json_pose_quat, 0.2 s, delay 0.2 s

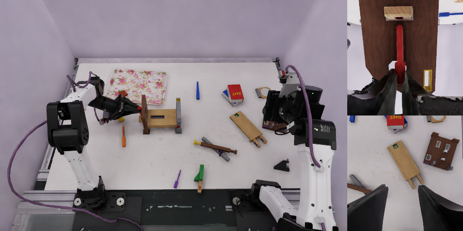R 245 -318 291, 80 1 -60, 1 -100 0, 42. L 351 175 127, 3 -78 -62, 100 4 1, 13. Camera -189 24 952, 53 -1 -85, 0 -100 0
{"right": {"position": [0.245, -0.318, 0.291], "rotation": [0.003, -0.893, -0.005, -0.450], "gripper": 0.042}, "left": {"position": [0.351, 0.175, 0.127], "rotation": [0.317, 0.627, 0.646, -0.298], "gripper": 0.013}}

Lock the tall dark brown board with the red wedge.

{"right": {"rotation": [0.003, -0.893, -0.006, -0.449]}, "left": {"position": [0.352, 0.174, 0.120], "rotation": [0.316, 0.624, 0.646, -0.304], "gripper": 0.000}}
